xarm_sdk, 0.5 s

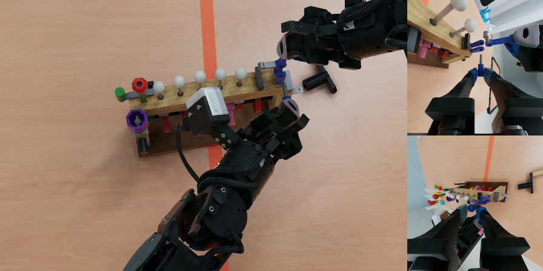R 359 -98 209, 18 60 -78, 10 -80 -59, 14. L 302 -92 155, 74 -53 -42, 11 -52 85, 10. Camera 40 25 918, 30 -2 -95, -6 -100 0
right.set_servo_cartesian([359.2, -98.1, 208.6, -142.6, -12.1, -1.7])
right.set_gripper_position(127)
left.set_servo_cartesian([302.2, -92.4, 154.6, 116.2, -19.0, 45.4])
left.set_gripper_position(91)

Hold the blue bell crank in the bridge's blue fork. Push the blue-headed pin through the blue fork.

right.set_servo_cartesian([358.8, -98.5, 198.3, -143.2, -11.6, -1.6])
right.set_gripper_position(0)
left.set_servo_cartesian([302.4, -92.3, 154.8, 116.2, -19.0, 45.4])
left.set_gripper_position(0)
